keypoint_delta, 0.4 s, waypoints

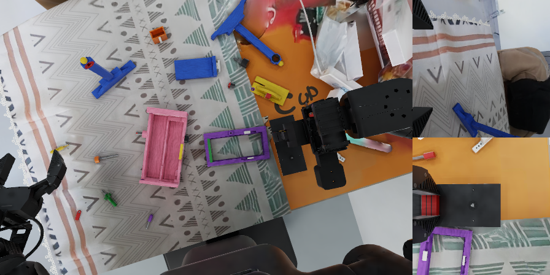R 228 742 6, 3 100 -3, -97 2 -23, 32. L -421 685 -32, -7 60 80, 100 2 8, 108. Camera 808, 1 100 -1, 100 -1 0

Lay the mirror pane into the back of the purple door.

R442490492480499500550499499
